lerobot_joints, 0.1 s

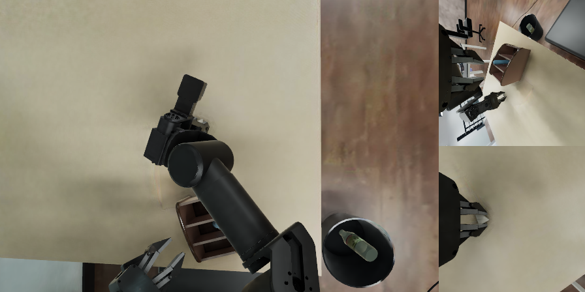R joints -54 -1 61 -48 -113 23 -72, 538 -12 17, 22 -9 -97, -40 -92 0, 22. L joints -110 33 -131 -149 -69 -2 -61, 270 -2 209, 51 -42 -75, 74 66 12, 31. Camera 458 -196 845, 3 15 -99, 1 -99 -15
{"right_j1.pos": -53.8, "right_j2.pos": -1.5, "right_j3.pos": 60.6, "right_j4.pos": -47.8, "right_j5.pos": -112.9, "right_j6.pos": 22.8, "right_j7.pos": -72.3, "right_grip.pos": 21, "left_j1.pos": -109.5, "left_j2.pos": 32.7, "left_j3.pos": -131.3, "left_j4.pos": -148.6, "left_j5.pos": -69.3, "left_j6.pos": -1.6, "left_j7.pos": -61.4, "left_grip.pos": 29}

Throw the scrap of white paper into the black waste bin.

{"right_j1.pos": -53.6, "right_j2.pos": -1.8, "right_j3.pos": 60.5, "right_j4.pos": -48.7, "right_j5.pos": -112.9, "right_j6.pos": 22.5, "right_j7.pos": -72.7, "right_grip.pos": 0, "left_j1.pos": -109.5, "left_j2.pos": 32.7, "left_j3.pos": -131.3, "left_j4.pos": -148.6, "left_j5.pos": -69.3, "left_j6.pos": -1.6, "left_j7.pos": -61.4, "left_grip.pos": 29}
